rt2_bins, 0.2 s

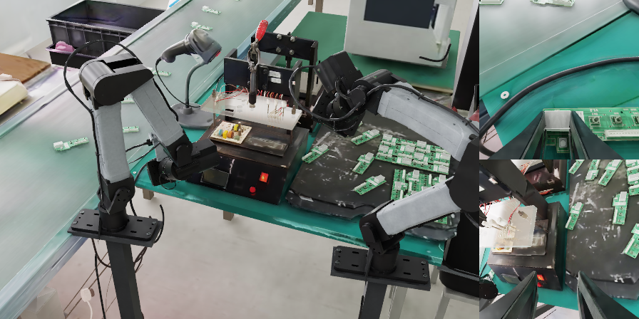R 203 -159 242, 70 24 -67, -7 -91 -40, 39. L 229 278 18, 62 57 -54, 67 -74 -1, 23. Camera -876 -176 883, 80 17 -58, 21 -98 0

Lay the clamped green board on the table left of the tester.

0 128 128 128 128 128 128 154 128 128 128 128 128 128 224
